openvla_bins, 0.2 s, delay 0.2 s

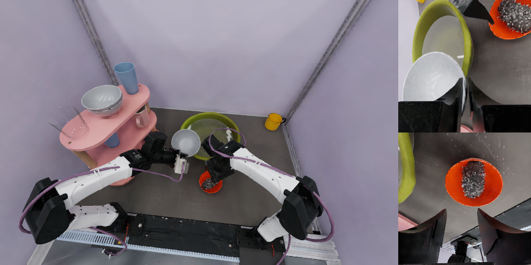R 54 195 742, -2 46 89, 45 80 -40, 51. L -62 113 743, 82 15 55, -21 98 3, 7. Camera 827, 2 -62 -79

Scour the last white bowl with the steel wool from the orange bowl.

128 128 128 128 128 128 149 128 128 128 128 128 128 0
